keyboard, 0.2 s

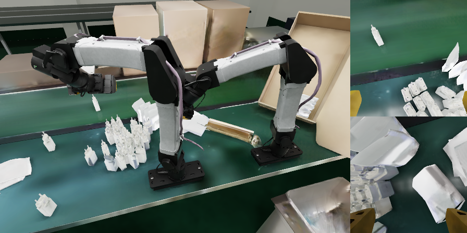R -11 474 573, -42 84 35, 91 39 15, 65. L -284 350 575, -4 68 73, 100 -1 7, 94. Camera 613, 0 65 76, 100 0 0

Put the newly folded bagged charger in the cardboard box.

R> d6 f2 s4 i4 q6 l2 z6
